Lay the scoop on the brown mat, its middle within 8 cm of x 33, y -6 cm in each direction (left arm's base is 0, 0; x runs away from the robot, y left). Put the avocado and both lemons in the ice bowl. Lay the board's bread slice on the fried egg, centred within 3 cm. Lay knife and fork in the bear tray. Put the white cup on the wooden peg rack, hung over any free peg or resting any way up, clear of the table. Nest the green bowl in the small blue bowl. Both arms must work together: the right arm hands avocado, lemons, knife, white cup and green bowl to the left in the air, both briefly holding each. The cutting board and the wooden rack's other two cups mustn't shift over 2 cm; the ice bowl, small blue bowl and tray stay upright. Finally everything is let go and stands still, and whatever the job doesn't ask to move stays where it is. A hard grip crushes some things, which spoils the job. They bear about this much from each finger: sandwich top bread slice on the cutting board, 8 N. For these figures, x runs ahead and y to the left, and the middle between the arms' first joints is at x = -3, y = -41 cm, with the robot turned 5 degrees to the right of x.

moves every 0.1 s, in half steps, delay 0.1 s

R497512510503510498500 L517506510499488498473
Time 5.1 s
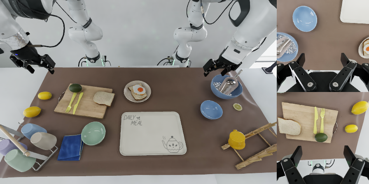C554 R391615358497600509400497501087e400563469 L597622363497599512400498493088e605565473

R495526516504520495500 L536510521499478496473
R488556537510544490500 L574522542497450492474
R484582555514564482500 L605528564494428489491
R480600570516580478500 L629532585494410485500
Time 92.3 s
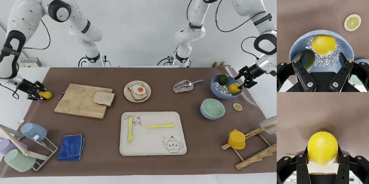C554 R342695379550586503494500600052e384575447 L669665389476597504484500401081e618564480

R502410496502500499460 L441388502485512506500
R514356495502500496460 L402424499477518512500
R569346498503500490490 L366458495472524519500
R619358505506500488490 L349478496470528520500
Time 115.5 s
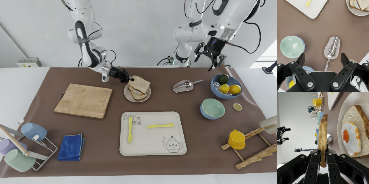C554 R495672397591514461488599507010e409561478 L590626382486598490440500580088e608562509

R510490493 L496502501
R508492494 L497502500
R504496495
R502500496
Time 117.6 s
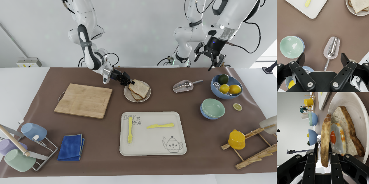C554 R495681397589522461480598509022e412562473 L589626383486598490441500580088e608562509

R439508526
R436500531
R430468537
R427438542
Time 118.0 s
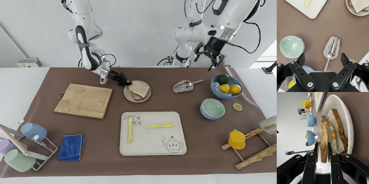C554 R488684398588524460479597510022e409562476 L589626383486599490441500580088e608562509

R409392538502496506500
R390356533508496514500
R368338501515500534500
R355330477519502548500
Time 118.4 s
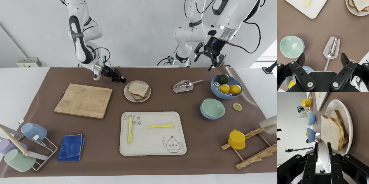C554 R476670399588532465471595514022e400561494 L589626383486599490441500580088e608562509

R348336454522506559500
R345348437523508568500e495538639
R341364422527508572540e537520570
R336374408532508579540e563498510
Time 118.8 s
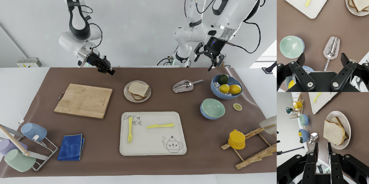C554 R459648394577556469448583520022e393564518 L589626383486599490441500580088e608562509

R358398417530508570540e568486474
R380420427527510560540e560480453
R423460448520508540540
R460498467514506522529
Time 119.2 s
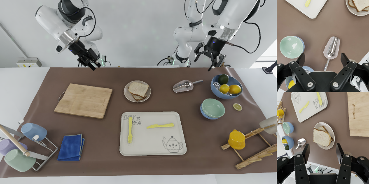C554 R442631385558578474428563529071e398565521 L589626383486599490441500580088e608562509

R480522483512504513516
R482526493510504510500
R482518496507504510500
R483510498506504508500
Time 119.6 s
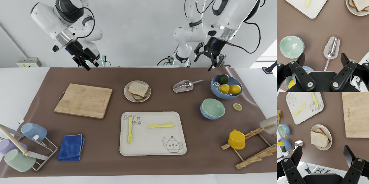C554 R441633383555580476426560531087e399563517 L589626383486599490441500580088e608562509

R486506498505504506500
R492504499504502505500
R496502498
hold
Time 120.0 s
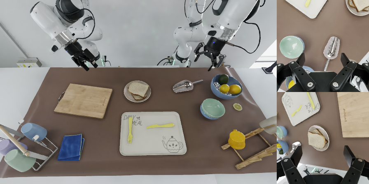C554 R439633383553582477425557533087e400563516 L589626383486599490441500580088e608562509

hold
hold
hold
hold
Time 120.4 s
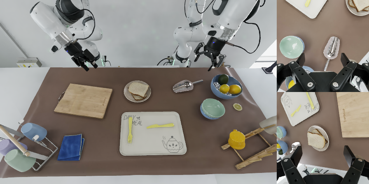C554 R439633382552582477425557533087e401563516 L589626383486599490441500580088e608562509

hold
hold
hold
hold
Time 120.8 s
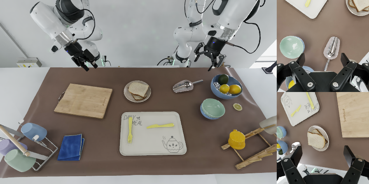C554 R439633382552582477425557533087e401563516 L589626382486598490441500581088e608562509

hold
hold
hold
hold
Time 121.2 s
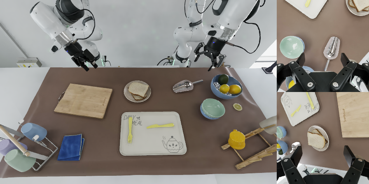C554 R439633382552582477425557533087e401563516 L589626382486598490441500581088e608562509

hold
hold
hold
hold
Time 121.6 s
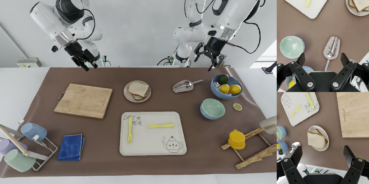C554 R439633382552582477425557533087e401563516 L589626382486598490441500581088e608562509

done
